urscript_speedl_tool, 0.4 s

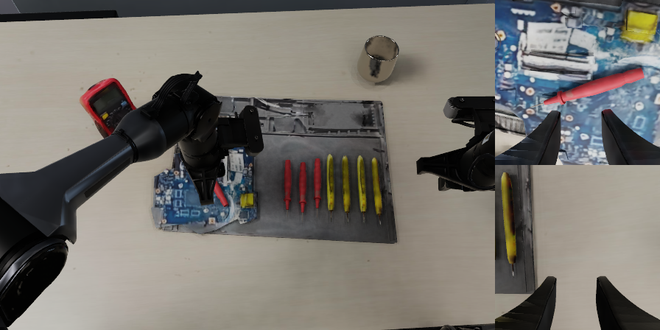R 324 593 280, 2 99 16, 100 0 -8, 29. L -67 643 332, 0 99 12, 15 11 -98, 29. Camera 715, 0 89 46, 100 0 0

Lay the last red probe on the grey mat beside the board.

speedl(in_tool([0.002, 0.000, -0.002, 0.00, 0.01, 0.00]), a=5) # right
rq_move(177) # right
speedl(in_tool([0.000, 0.001, 0.000, 0.02, -0.01, 1.85]), a=5) # left
rq_move(178) # left
